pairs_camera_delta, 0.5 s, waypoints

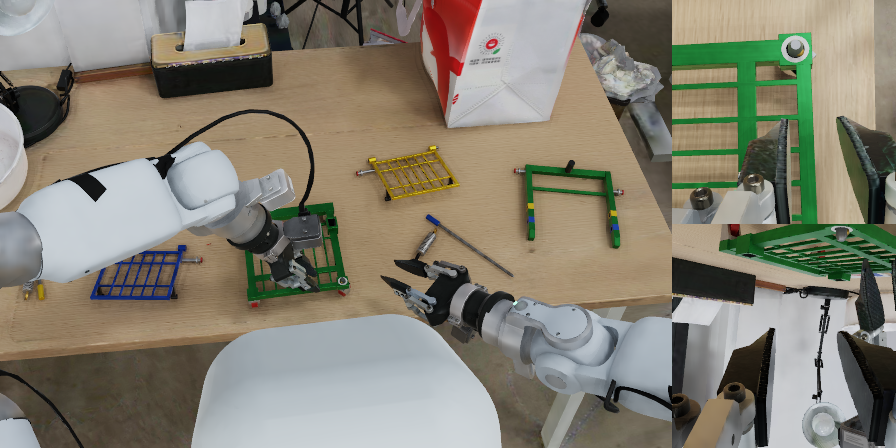R 84 70 1120, -70 -28 66, -63 67 -39, 28. L -34 89 1176, 47 47 75, 18 78 -60, 22. Camera 1037, 0 -62 -78

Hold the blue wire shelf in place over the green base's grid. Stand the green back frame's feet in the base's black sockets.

R: position x=+36 y=-15 z=+9 rotation rx=-15.0 ry=+2.0 rz=+14.4 grip=+1 | L: position x=-65 y=-12 z=-7 rotation rx=+1.9 ry=-10.5 rz=-15.9 grip=+54
